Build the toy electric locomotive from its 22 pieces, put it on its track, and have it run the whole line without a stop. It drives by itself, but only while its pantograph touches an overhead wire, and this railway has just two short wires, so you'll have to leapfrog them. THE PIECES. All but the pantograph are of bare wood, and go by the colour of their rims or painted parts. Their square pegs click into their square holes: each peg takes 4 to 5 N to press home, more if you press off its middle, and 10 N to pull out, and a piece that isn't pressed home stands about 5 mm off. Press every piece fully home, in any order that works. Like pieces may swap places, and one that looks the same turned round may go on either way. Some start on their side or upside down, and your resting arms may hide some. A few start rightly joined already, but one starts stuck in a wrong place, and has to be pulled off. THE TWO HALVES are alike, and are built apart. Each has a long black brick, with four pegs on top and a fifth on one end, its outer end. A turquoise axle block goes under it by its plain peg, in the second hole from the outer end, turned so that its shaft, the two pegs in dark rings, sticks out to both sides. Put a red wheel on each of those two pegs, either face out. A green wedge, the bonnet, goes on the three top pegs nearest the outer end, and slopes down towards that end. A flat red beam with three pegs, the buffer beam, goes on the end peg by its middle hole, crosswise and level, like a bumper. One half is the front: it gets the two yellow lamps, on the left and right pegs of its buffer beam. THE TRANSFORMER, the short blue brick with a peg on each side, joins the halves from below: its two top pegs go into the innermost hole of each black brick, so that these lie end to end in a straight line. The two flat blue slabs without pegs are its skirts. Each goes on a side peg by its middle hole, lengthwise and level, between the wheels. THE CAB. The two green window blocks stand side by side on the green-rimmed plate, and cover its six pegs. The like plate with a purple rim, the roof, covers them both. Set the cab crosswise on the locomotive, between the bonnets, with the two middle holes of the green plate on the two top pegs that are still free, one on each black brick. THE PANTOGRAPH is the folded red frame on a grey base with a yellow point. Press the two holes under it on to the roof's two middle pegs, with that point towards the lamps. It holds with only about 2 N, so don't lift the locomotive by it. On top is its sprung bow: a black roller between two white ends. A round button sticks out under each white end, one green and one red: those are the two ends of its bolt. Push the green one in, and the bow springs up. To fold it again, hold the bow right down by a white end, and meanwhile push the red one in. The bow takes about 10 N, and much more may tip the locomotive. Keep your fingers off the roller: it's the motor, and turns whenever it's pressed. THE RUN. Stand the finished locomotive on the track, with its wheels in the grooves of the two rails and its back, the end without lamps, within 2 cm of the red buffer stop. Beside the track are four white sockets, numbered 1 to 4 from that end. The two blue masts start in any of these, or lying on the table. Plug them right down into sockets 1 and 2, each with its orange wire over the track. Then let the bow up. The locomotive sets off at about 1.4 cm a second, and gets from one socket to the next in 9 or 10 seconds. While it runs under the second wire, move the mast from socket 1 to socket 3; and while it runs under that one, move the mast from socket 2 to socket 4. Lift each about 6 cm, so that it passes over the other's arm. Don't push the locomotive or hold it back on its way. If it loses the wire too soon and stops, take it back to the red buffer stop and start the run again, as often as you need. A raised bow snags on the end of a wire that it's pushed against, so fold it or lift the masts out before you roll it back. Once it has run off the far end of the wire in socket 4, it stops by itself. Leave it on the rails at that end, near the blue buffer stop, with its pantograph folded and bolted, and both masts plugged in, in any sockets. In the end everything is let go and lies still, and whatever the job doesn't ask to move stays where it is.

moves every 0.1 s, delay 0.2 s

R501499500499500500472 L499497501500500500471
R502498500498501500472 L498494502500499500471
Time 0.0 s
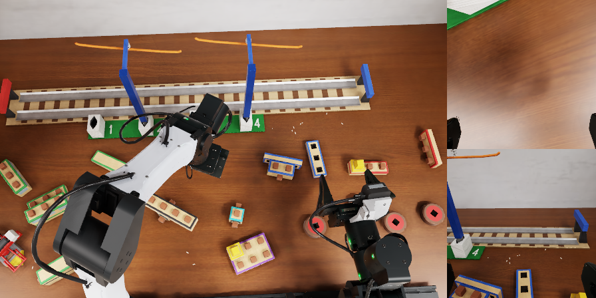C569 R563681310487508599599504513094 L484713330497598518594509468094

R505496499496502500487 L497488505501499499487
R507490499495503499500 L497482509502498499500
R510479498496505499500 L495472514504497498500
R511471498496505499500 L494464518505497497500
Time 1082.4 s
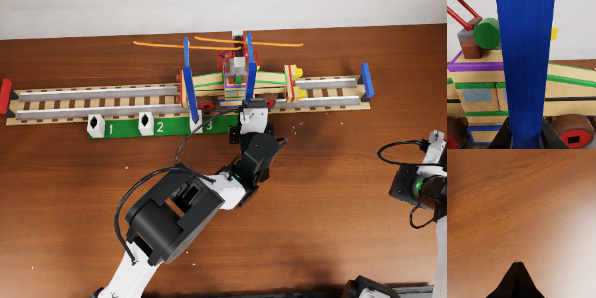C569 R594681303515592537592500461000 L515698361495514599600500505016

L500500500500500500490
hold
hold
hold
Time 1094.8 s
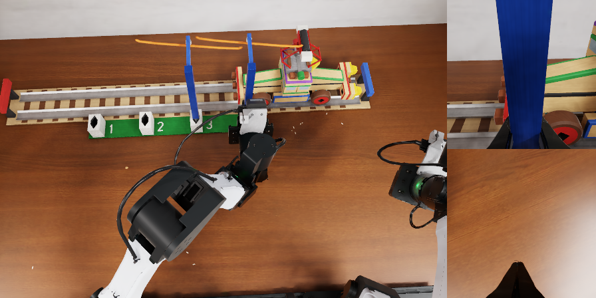C569 R594681303515592537592500461000 L515699362496513599600500504016

L497504498
L497504498
L497504498
L497504498
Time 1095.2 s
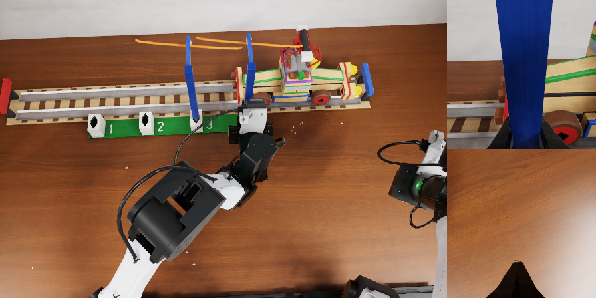C569 R594681303515592537592500461000 L515699362496513599600500504016

L497504499
R497504507501498502500 L497504499
R494509513502496505500 L498504499
R489513522504494508500 L498504499
R484516526505492511500 L498504499
R478519530507489515500 L498504499
R473519533509487517500 L498504499
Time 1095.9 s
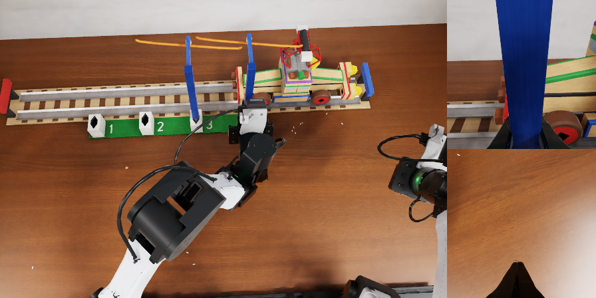C569 R594681308512590541593504463000 L515699362496513599600500504016

R476516521506489514500 L498504499
R473514520506488515500 L498504499
R471513525509486516500 L498504499
R468515528510484517500 L498504499
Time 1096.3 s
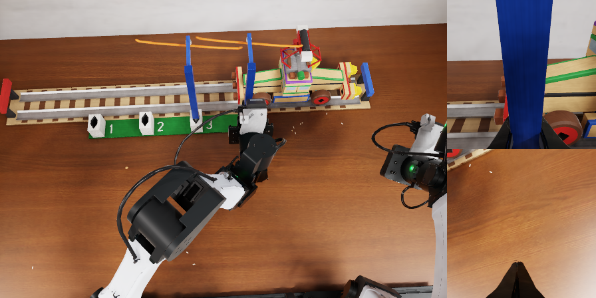C569 R590686318498586551594519472000 L515699362496513599600500504016

R464516525509482519500 L498504499
R462513521510482519500 L498504499
R462510520511481519500 L498504499
R461509515511481519500 L498504499
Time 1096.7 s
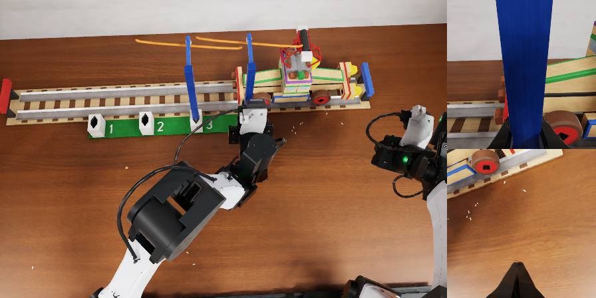C569 R584689329480577560593534487000 L515699362496513599600500504016

R461508512511480519500 L498504499
R461507507511480519500 L498504499
R462505505511480519500 L498504499
R462504500511479518500 L498504499
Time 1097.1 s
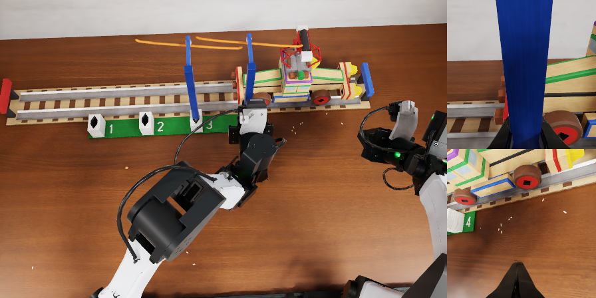C569 R576691337460564566588548507000 L515699362496513599600500504016

R463503497511479518500 L498504499
R462504495510479518500 L498504499
R462505493510479518500 L498504499
R462513497506483514500 L498504499
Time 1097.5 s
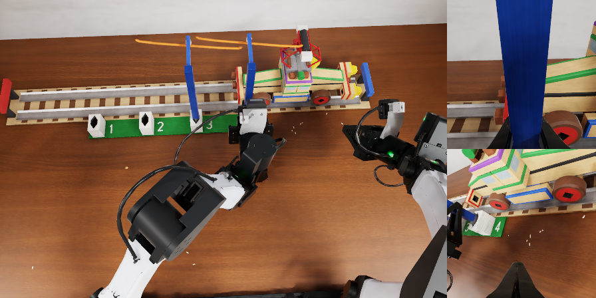C569 R568692341441547566577557529000 L515699362496513599600500504016

R465519500501488511500 L498504499
R469521501497492508500 L498504499
R475520500495496507500 L498504499
R480518500494498506500 L498504499
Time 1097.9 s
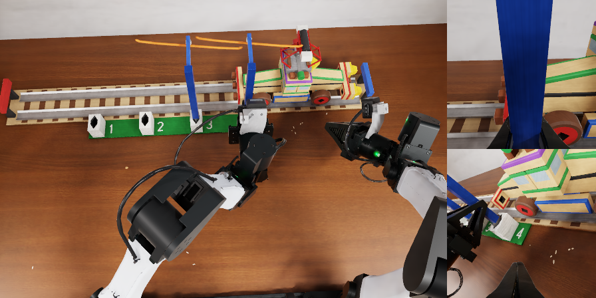C569 R559695344428534561567558547000 L515699362496513599600500504016

R484517498493499505500 L498504499
R487516498493500504500 L498504499
R489515498495500503500 L498504499
R492513497495500502500 L498504499
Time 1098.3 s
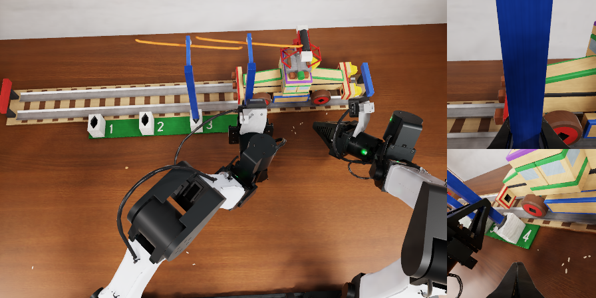C569 R553698346425531559563560548000 L515699362496513599600500504016

R494513496495500502500 L498504499
R494512496495500502500 L498504499
R496510496496500501500 L498504499
R497509497496500501500 L498504499
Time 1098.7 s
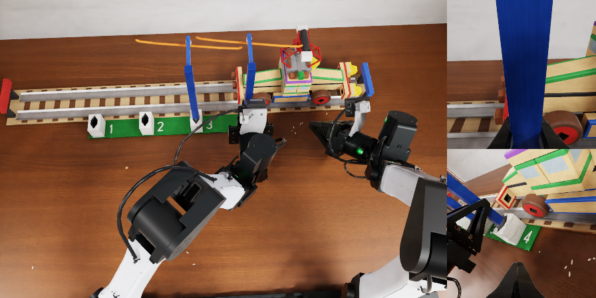C569 R552699347425531559563561548000 L515699362496513599600500504016

R498505497498500501500 L498504499
R498501497 L498504499
R498502497 L498504499
R498502497 L498504499
R498502497 L498504499
R498502497 L498504499
R498502497 L498504499
R498502497 L498504499
R498501497 L498504499
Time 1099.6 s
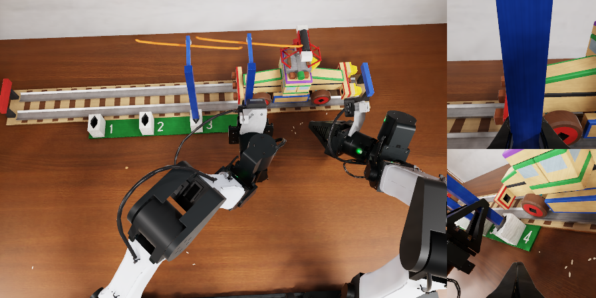C569 R552699347425531559563562547000 L515699362496513599600500504016

R498501497 L498504499
R498501498 L498504499
R498500498 L498504499
R498500498 L498504499
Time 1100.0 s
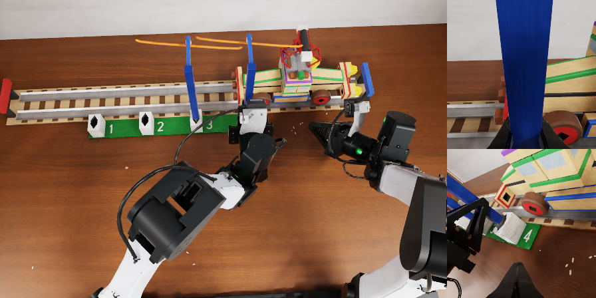C569 R552700347425531559563563546000 L515699362496513599600500504016

R498500498 L498504499
R498500498 L498504499
R498500498 L498504499
R498500499 L498504499
L498504499
L498504499
L498504499
L498504499
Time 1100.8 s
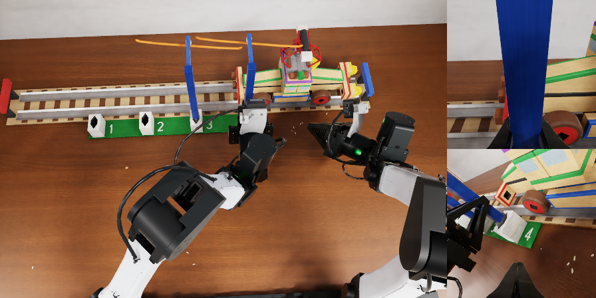C569 R551700346425532558562563546000 L515699362496513599600500504016

L500500500500500500526
L501496502501501500526
L502492503502501499520
L506471507506500495500
L507467508506500494500
L507471508505500494500
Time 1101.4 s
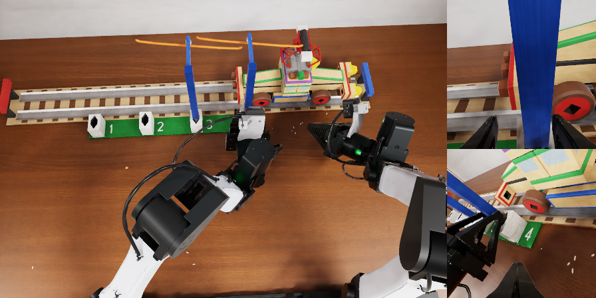C569 R551700346425532558562563546000 L514707360496519598600506503041

L508472509505501493500
L508473509505501493500
L508474509504501493500
L508475509504501494500
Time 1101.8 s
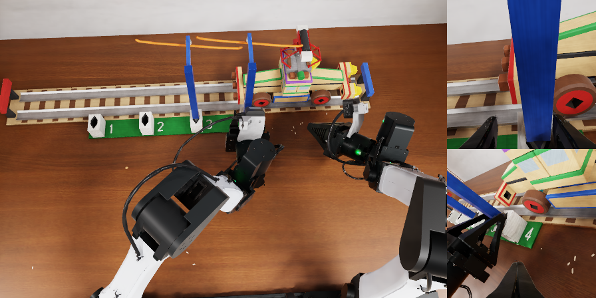C569 R551700346425532558562563546000 L513709360495521598600507503041

L509473509505501494500
L509470509505501495500
L509471509505501495500
L509470509505501495500
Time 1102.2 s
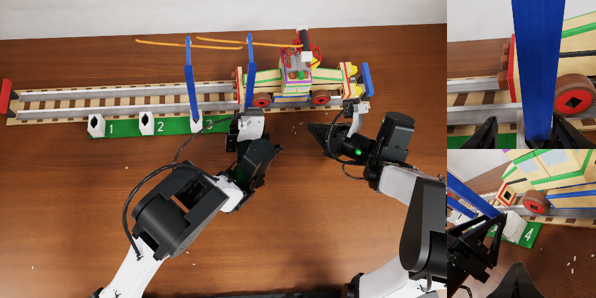C569 R551700346425531558562563546000 L513709360495521598600505504041

L508470509505501495500
L508470510505501495500
L508470510506501495500
L509470509506501496500
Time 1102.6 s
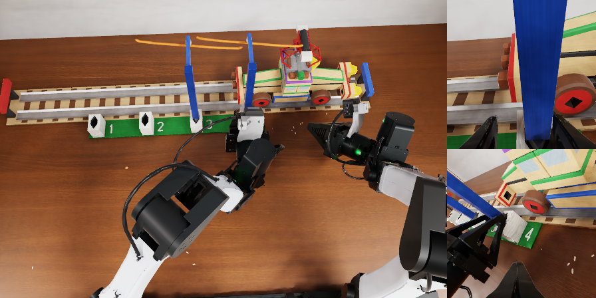C569 R551700346425531558562563546000 L513709360495522598600505504041

L509471509505502496500
L508471509505501496500
L508471509505501496500
L509471509505501496500
L509470509505501496500
L508470510506501496500
L508470510506501496500
L508471509505501496500
L509471509505501496500
L500500500500500500500
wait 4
L503492503501501500500
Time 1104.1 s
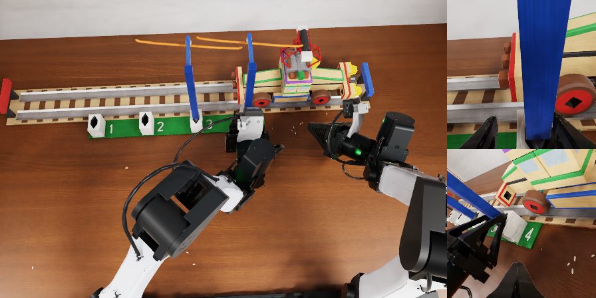C569 R551700346425531558562563546000 L513709360495522598600504504041

L505484505503501499500
L507477507504501498500
L509470509505501498500
L509469509505501497500
L509468509506501497500
L509468509506501496500
L509469509506501496500
L509470509506501496500
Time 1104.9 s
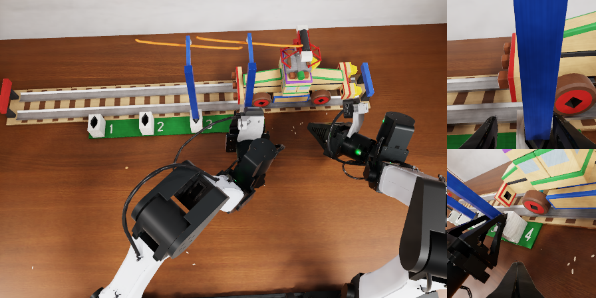C569 R551700346425531558562563546000 L513709360495522597600505504041

L509469509506501496500
L509469509506501496500
L509469509506501496500
L509469509506501496500
L508469509506501496500
L508469509506501496500
L509469509506501495500
L508469509506501495500
L508469509506501495500
L509469509506501495500
L508469509506501495500
L508469509506501495500
L509469509506501495500
L509469509506501495500
L508469509506501495500
L508469509506501495500
L500500500500500500500
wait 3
L502491503502500498500
L504484505503500497500
L506476507505501495500
L508469509506501494500
L508469509506501494500
L508469509506501494500
L508469509506501494500
L508469508506501494500
L508469508506501494500
L508470508506501494500
L508470508506501494500
L509470508506501494500
L508470508506501494500
L508470508506501494500
L508470508506501494500
L508470508506501494500
L508470508506501494500
L507470508506500494500
L505473506505499495500
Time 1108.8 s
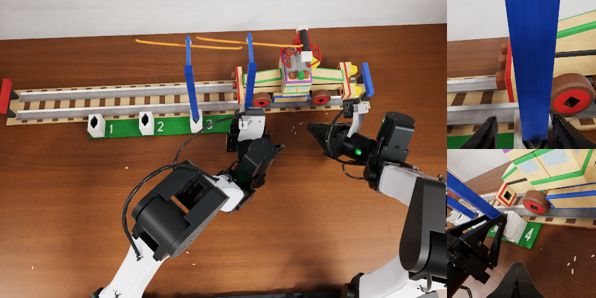C569 R551700346425531558562563546000 L514709360496522597600505503041

L502478504504499496500
L500484502503499497500
L500486502503499498500
L500486502503499498500
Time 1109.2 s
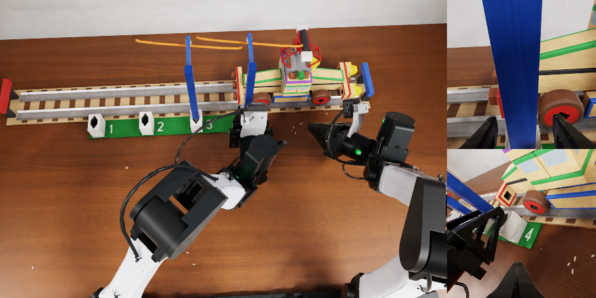C569 R551700346425531558562563546000 L516705361498520598600502502041

L500486502503499498500
L500486502503499498500
L500486502503499498500
L500487502503499498500
L500490502502499498500
L499498500
L498504499500499500500
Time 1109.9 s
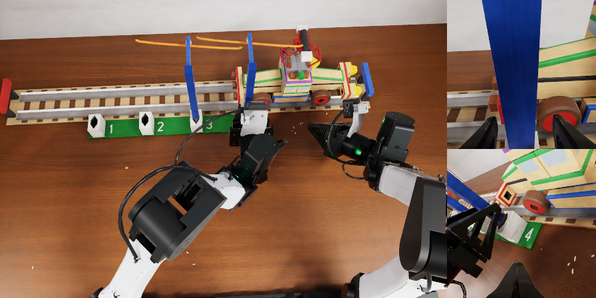C569 R551700346425531558562563546000 L516703361498518598600501502041

L497507498499499501500
L496511497498499502500
L495514497497499503500
L495514497497499503500
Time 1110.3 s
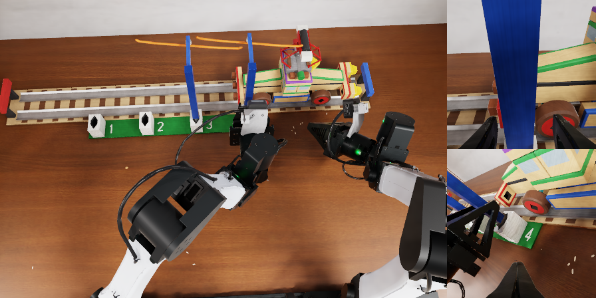C569 R551700346425531558562563546000 L516702362498518598600500502041

L495513496497499502500
L496512496498499502500
L496512496498499502500
L495512497498499502500
L495512497498498502500
L495512497498499502500
L495512497498499502500
L495513497498498502500
L495512497498499502500
L495512497498499502500
L495512497498499502500
L495513496498499502500
L495513497498499502500
L495513496497499503500
L496513496497499503500
L496513496497499503500
L497507498499499501500
L498501501500499500500
L498500501
L499499500
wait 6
L499498501
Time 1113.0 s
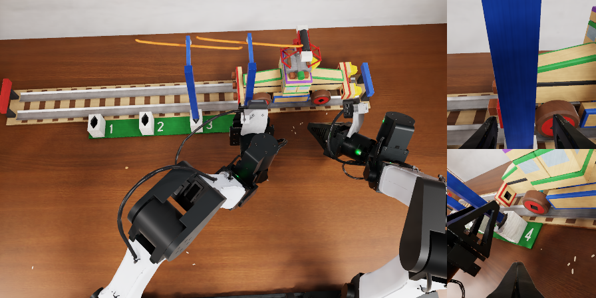C569 R551700346425531558562563546000 L516702362498518598600501502041

L499498500
hold
hold
hold
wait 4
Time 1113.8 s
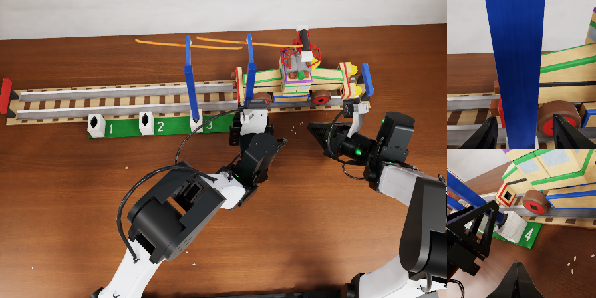C569 R551700346425531558562563546000 L516702362498517598600501502041

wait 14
L500502500500500500460
L500503500500500500460
L501501500500501500483
L502500501500501500484
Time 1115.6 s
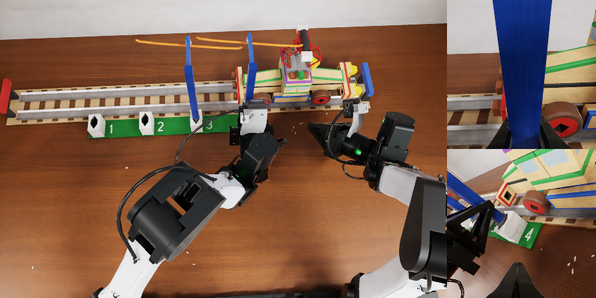C569 R551700346425531558562563546000 L515702362496517598600501503017

L503497501501501499484
L503495501501501499484
L503490502502501498490
L503486503503501497490
L503486503503501497490
L504486503503501497490
L504486502503501497490
L504486502503501497490
L504486502503501497490
L504486503503501497490
L503486503503501497490
L503487503503501497490
L504487502503501497490
L504487502503501497490
L504487502503501497490
L504487503503501497490
L503487503503501497490
L501483503504499497490
L499480503505498496490
L499458503510498492490
L499436504514497487490
L498427502513498488490
L497419502512498488490
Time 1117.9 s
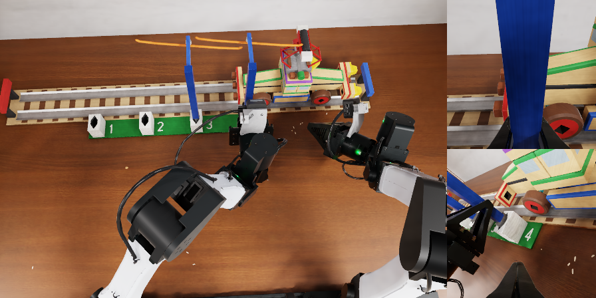C569 R551700346425531558562563546000 L515701361496516599600500504016

L496426500510499490490
L495440498507499493490
L497462499503500497490
L498482500499500500490
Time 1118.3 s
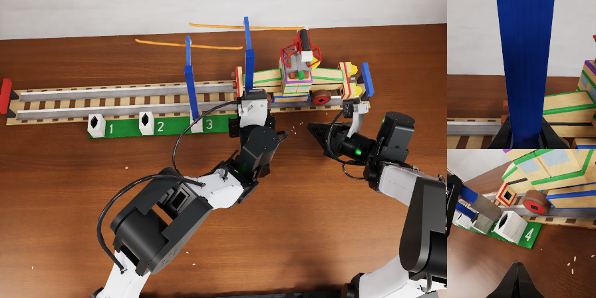C569 R551700346425531558562563546000 L515684361496510599600495505016

L488494493498500502490
L478493485498500501490
L466488481
L459486483501499499490
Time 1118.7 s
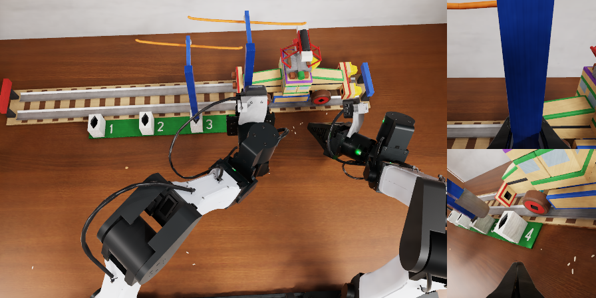C569 R551700346425531558562563546000 L513682359496514599600499504016

L460487488
L459490491
L459491493
L462493494
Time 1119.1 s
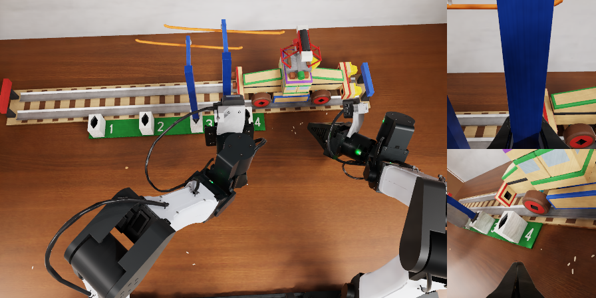C569 R551700346425531558562563546000 L501681353495515599600499505016

L462493496502501500490
L462493496503502501490
L465494497502503501490
L464495500502503501490
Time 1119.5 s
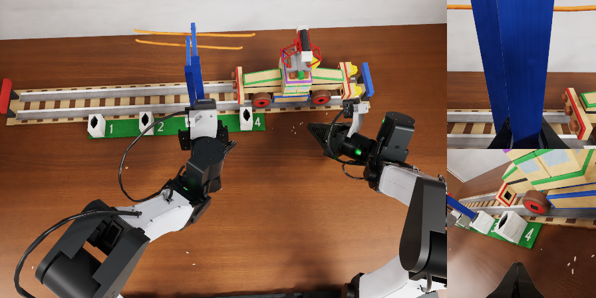C569 R551700346425531558562563546000 L487680350494515599600498506016

L463494503503503501490
L467495504503504501490
L466496505503504501490
L466496506503505501490
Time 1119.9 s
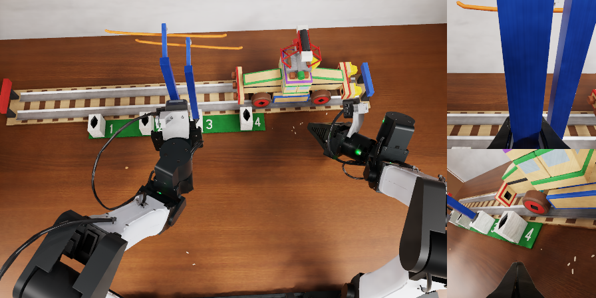C569 R551700346425531558562563546000 L473680350493514599600499507016

L470496506503505501490
L474495514505505501490
L480494520506505501490
L485498521505505501490
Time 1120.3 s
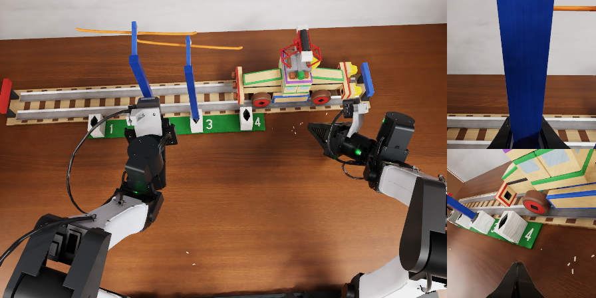C569 R551700346425531558562563546000 L460680352493513599600499507016

L488506520502504502490
L490502519504504502490
L493495516505504501490
L495494514505503501490
